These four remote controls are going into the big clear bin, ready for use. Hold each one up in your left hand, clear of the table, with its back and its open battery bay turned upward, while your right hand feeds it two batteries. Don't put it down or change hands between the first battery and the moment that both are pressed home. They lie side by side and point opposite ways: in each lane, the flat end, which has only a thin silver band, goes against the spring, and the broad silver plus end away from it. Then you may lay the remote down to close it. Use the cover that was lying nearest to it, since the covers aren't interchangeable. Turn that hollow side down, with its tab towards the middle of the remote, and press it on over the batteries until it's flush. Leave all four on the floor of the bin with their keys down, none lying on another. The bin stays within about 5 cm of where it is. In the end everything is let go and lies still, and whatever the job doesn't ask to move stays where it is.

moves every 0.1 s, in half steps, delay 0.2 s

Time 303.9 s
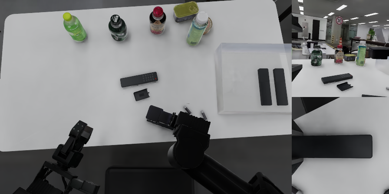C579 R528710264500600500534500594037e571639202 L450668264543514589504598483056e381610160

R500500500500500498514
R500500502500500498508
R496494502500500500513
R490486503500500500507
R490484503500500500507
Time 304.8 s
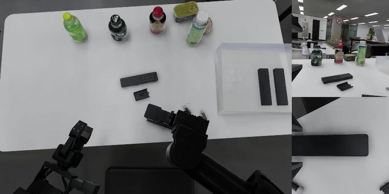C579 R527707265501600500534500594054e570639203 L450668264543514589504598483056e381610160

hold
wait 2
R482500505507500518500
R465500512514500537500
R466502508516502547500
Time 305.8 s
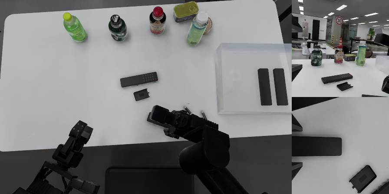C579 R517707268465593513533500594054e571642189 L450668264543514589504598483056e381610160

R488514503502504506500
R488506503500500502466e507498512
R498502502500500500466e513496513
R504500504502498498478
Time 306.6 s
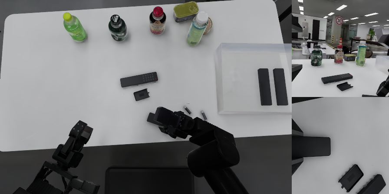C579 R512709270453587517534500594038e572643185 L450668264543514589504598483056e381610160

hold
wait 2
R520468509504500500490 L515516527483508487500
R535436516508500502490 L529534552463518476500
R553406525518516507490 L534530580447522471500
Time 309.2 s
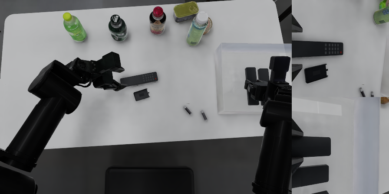C579 R599705307500586551600500499038e571637205 L475698310561578512519500402056e421623225

R496506500
R496500502
R496500502
hold
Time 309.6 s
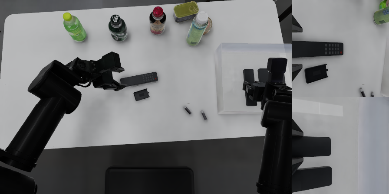C579 R600708307500586550600500500038e574637206 L474698310561578512519500402056e420623225

R496500502
hold
hold
R498500500500500500514
R498500500500500500510
R498500500500500500507
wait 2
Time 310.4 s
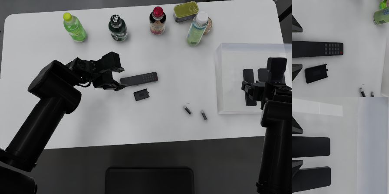C579 R599708307500586551600500500046e574637205 L474698310561578512519500402056e420623225

hold
R500462494502500498500
R501422488506500496500
R497392486518498493500
R497382478524496491500
R487416471512470493500e563498439
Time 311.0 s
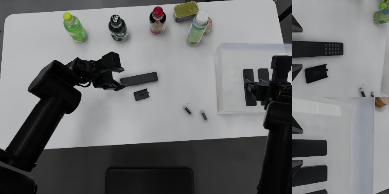C579 R599697307501584554600498500046e575638202 L474698310561578512519500402056e420623225

R479450473499446490500e610472458
R480470467489428481500
R462476466485416479500
R464488464483414475500
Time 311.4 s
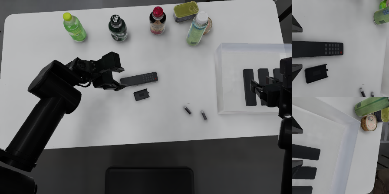C579 R594681302489580558596493528046e588636192 L474698310561578512519500402056e420623225

R464496468483412475500
R465500472485412475494
R469502476487414471494
R469502476491414472492
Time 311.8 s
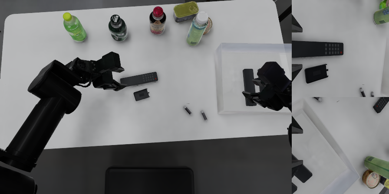C579 R583678295470589535557487581046e608621193 L474698310561578512519500402056e420623225

R469498478493414472495
R473498481496416470494
R469498482497414472500
R469498482499414472494
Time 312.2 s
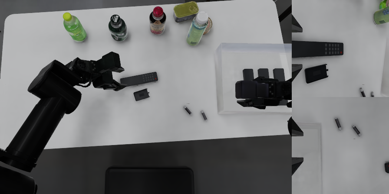C579 R575679289475596510493488599037e613612201 L474698310561578512519500402056e420623225

R465498486503414472495
R461502486505414474494
R461504484505414476500
R463512482503414478494
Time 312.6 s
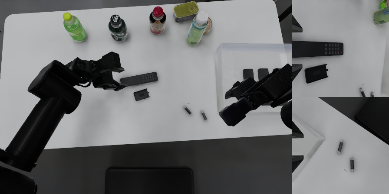C579 R568680284493600500432495573030e610609210 L474698310561578512519500402056e420623225

R465518484503414480495
R465528486503412484500
R465536486501412488500
R473542489498424492500
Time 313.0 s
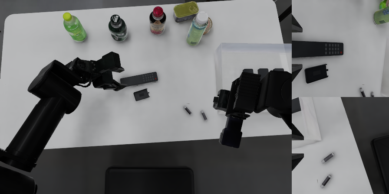C579 R560684280507600503402507516024e604609219 L474698310561578512519500402056e420623225

R478542493496436496500
R482552491494464498500
R480560491492488498500
R490540491494496498500
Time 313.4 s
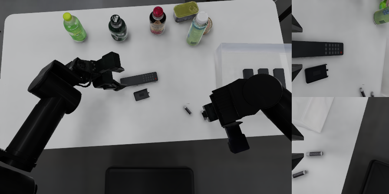C579 R555694277509599506407511465023e596609226 L474698310561578512519500402056e420623225

R498512494
R504500500
hold
hold
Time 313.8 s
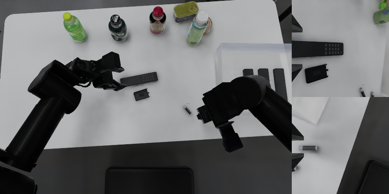C579 R552700276510599504408510461023e591611228 L474698310561578512519500402056e421623225

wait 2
R502524500 L512526503
R502546498 L524552503
R496546494 L530554500
R496536494 L526540499
R496526498 L518526503
R496520498 L516518501
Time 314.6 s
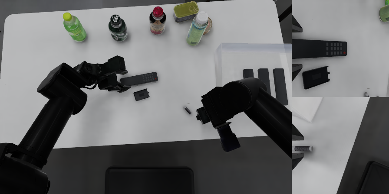C579 R553707276510599504408511461023e589613228 L477707310561579512519500402056e429622229

R496510500500502502491 L512506503e514494507
R498504498500502502491 L508500500
R498502498500500500494
hold
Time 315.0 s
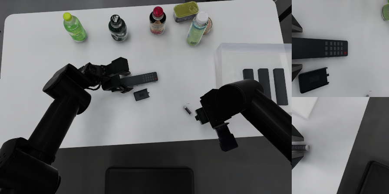C579 R553710275510599504408510462016e588614228 L480710311561579512519500402056e435620231

hold
hold
hold
R498500500500500500486 L500502500500498500466
R498500500500500500486 L500502500500498500466
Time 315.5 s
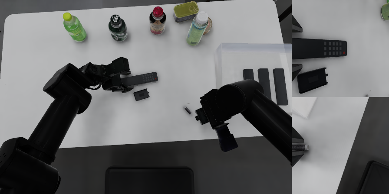C579 R553710275510599504408511462014e588614228 L480709311561579512519500402056e435620232

R498500500500500500491 L500502498500500500477
R500500500500500500491 L498500498500500500485
R500500500500500500491 L498500500500500500485
L500502500500500500485
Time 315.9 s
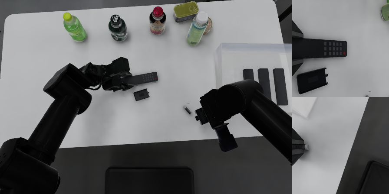C579 R553710275510599504408511462010e588614228 L480710311561579512520500402038e434621231

hold
hold
hold
hold
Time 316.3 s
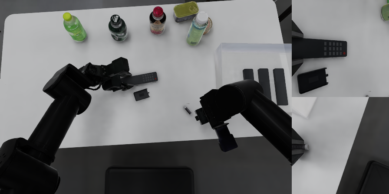C579 R553710275510599504408511462010e588614228 L480710311561578512520500402038e433621231

L500464498
L500428498502502500490
L502414494525520489490
L503422490541534480490
L495432480555540479490
L495428480567542477490
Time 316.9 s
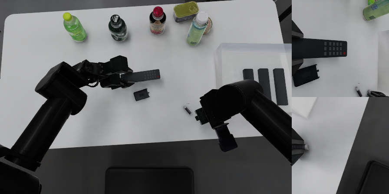C579 R553710275510599504408511462010e588614228 L482694310568572515507514401038e420623224

R498466502 L497434474573540480490
R498430502 L497438474577534482490
R493396516500516502491 L499442472581528486490
R487380521496532502491 L499444476583524488490
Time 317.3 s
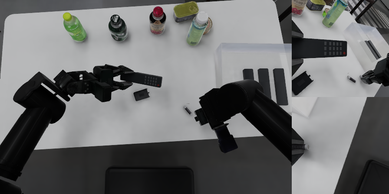C579 R552704274510599503408510462010e589612228 L483679305584547527487566426038e411623220

R480378529492544502491 L501440476585518490490
R476380531492552502491 L501436480585512492490
R476380529490558503491 L503438472586506494490
R475378527490562505491 L504442470586502496490
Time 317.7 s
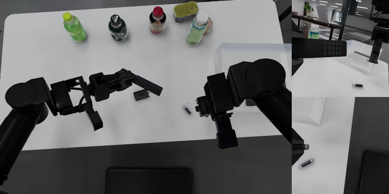C579 R547682277509599494401508486010e592609229 L484668302590524537485596475038e406622216

R472376529490564505491e530450510 L508446462586496498490
R467376526490566507491e529444512 L508448464584490500490
R453388522494564506491 L510454452582484500490
R425402512495560510491 L510456452582478500490e524544427
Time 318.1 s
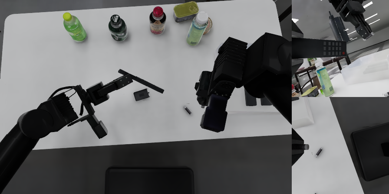C579 R540657282498598482406505533010e595603231 L485655298589494545485590541038e400625204

R398430499495554512491 L519464441578474502490e546552428
R380454492497550514491e471484527 L519466441576468502490
R376472488497538512491e460480534 L521476435572464502490
R390476488500526504491 L520484433568460502490
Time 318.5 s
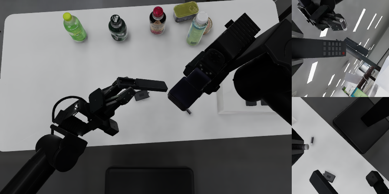C579 R523641284482596480431502572010e593599234 L487645289581467548470547583038e405633191

R404480489502510502491 L519492441552464501490
R422484490 L516496453538470500490
R460492498e477476519 L507500478520484499490
R488496499e497476510
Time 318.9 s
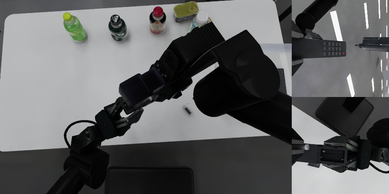C579 R502637281476595483443500582010e584597240 L491641275570446546447504585038e420641183

R506496506 L496500506
R504498504 L496496504
R504500504 L498496504
R504498504 L498498504
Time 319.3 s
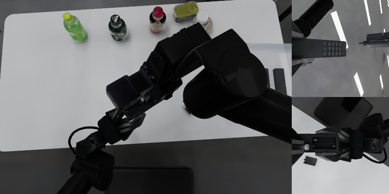C579 R498636280476595483442500582010e582595242 L492641273568443546444500583038e425643182

hold
hold
hold
hold
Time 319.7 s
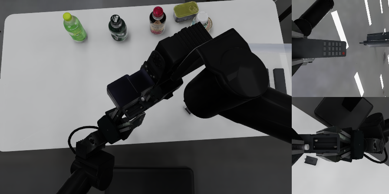C579 R499636281476596483443500582010e581594242 L491641273568443546444500583038e425643182

R481494489
R463488476
R454486468
R458488470e481472517
R469498478e487470513
R482506491
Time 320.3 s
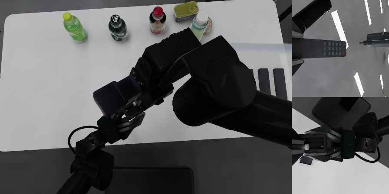C579 R492634276475595483443500582010e578594244 L491641273568443546444500583038e425643182

R488512491
R490512493
R494510496e500492502
R498506496e502490502
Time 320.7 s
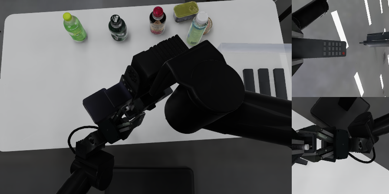C579 R489635274476596484443500582010e577591245 L491641273568443546444500583038e425643182

hold
hold
hold
R500498500500502500514
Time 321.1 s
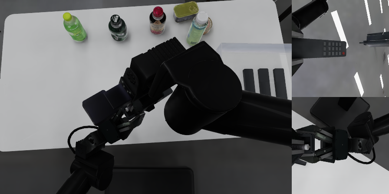C579 R488636274476596483443500582010e577590245 L491641274568443546443500583038e425643182

R500498500500502500508
R502486502500500500505
R506474504
R506478502502500500483e508472504
R502490498502500500483e506476504
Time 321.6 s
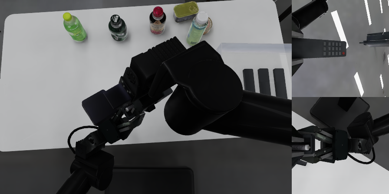C579 R489635274476596483443500582018e577589246 L491641274568443546443500583038e425643182

R502506498502500498492
R498518498
R500520498
R500522498
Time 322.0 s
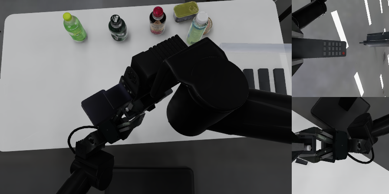C579 R489633274476596484443499582000e578586246 L491641274568443546443500583038e425643182

R502518500
R502516500
R502510500
R502506498
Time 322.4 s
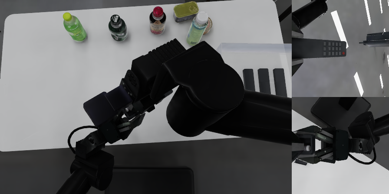C579 R489636274476596484443499582000e578587246 L491641274568443546444500583038e425643182

R500504498
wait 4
R531482512
R563462523
R602472535
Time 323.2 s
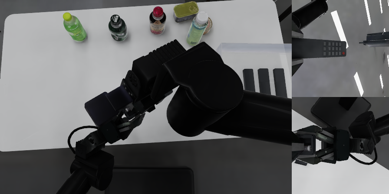C579 R490637274476596484442500582000e580587245 L491641274568443546443500583038e425643182

R622494534502504500500
R636512533500528498514
R635518529502548496506
R633522527502562494505
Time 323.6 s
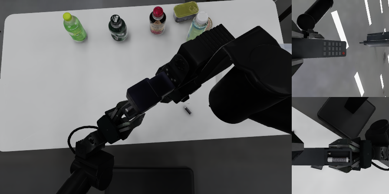C579 R515635281476596486449500586003e596585237 L491640273568443546443500582038e425643182

R631524525502568494500
R603560513502574492506
R578594502500578492506
R531622480494576494509
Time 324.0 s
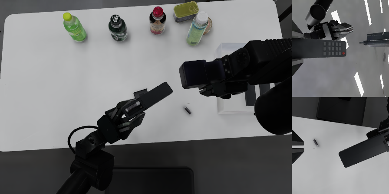C579 R538641286477597499491499600006e607587228 L491641273568443546444500583038e425643182

R499632476494578496506
R472638468492570498508
R475634475492570496506e447548513
R472636491496574494505e434568505
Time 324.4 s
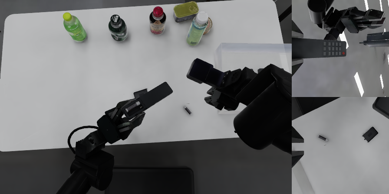C579 R545666284484598508544500590016e603602225 L491641273568443546444500583038e425643182

R457660484494580494500e416594492
R449660479492564496500e422584492
R449652477492548498500e430566496
R467602478492528498500e456540496
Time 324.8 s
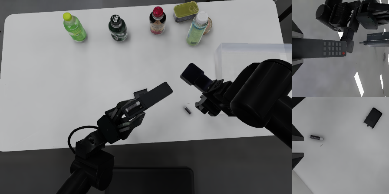C579 R542684284488599513566498575022e596609226 L491641273568443546444500583038e425643182

R491536484494506500500
R500496508
R500496506
R500496506
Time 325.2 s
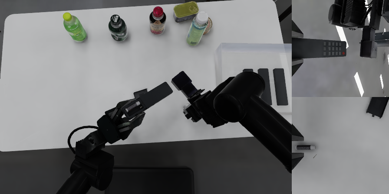C579 R537700280491599510577500563022e589616225 L491641273568443546444500583038e425643182

R500496506
R500496506
R500498504
hold
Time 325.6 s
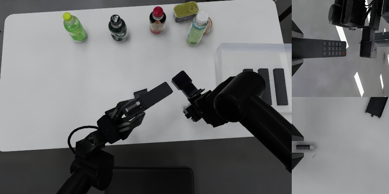C579 R537700281491599511577500563022e589616225 L491641273568443546444500583038e425643182

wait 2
R500522500
R500546500
R498548494
R497538490
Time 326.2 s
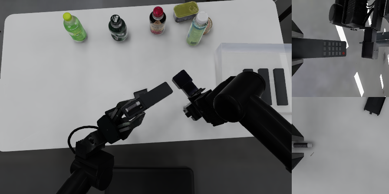C579 R537702282491599512578500563022e589616225 L491641273568443546444500583038e425643182

R496528492
R496522492e496494508
R494512494498500500492e498494508
R504502500500500496492
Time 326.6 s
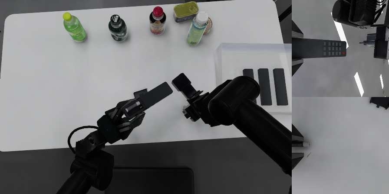C579 R537709282491599511578500563022e587617225 L491641273568443546444500583038e425643182

R502500502500500498495
R496500500
R496500500
R496500498
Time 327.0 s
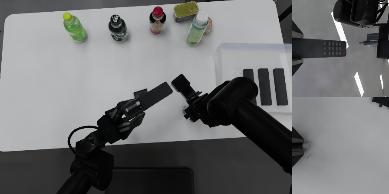C579 R538710281492599511578500563015e587617226 L491641273568443546444500583038e425643182

R498500498500500500486
R498500498500500500486
R498500498500500500491
R498502498500500500491
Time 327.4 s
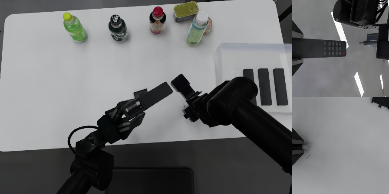C579 R537710281492599511578500563010e587617226 L491641273568443546444500583038e425643182

R498500498500500500491
R500500500
hold
hold
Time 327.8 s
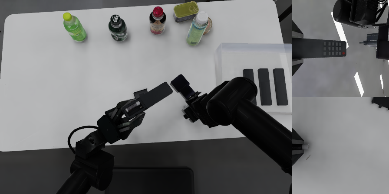C579 R537710281492599511578500563010e587617226 L491641273568443546444500583038e425643182

hold
R502460502
R504422502
R521386519506482504491
R537368526508466506491
R544360534510452505491
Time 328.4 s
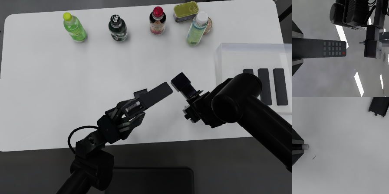C579 R537700280490599509576501565010e590613226 L491641273568443546444500583038e425643182

R536360534512442507491e571364516
R526356535512436509491e566358505
R526356535512432507491
R516356533510428509491
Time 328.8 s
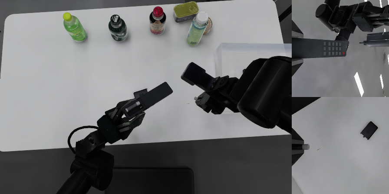C579 R542673285479597508547503588010e604593229 L491641273568443546444500583038e425643182

R514358531505430510491
R471384515503434512491
R430408500503436512491
R391450476499436512491
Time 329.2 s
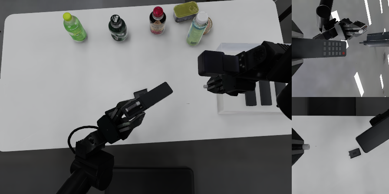C579 R542645290468595497495501600010e610573228 L491641273568443546444500583038e425643182

R376482467497442510491e441520551
R372496459496454508491e433528551
R372500457496466508491
R396498467498482504491
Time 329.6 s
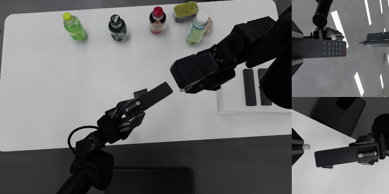C579 R521635285466592482453500588010e602572235 L491641273568443546444500583038e425643182

R415498472
R457498486
R486498493
hold
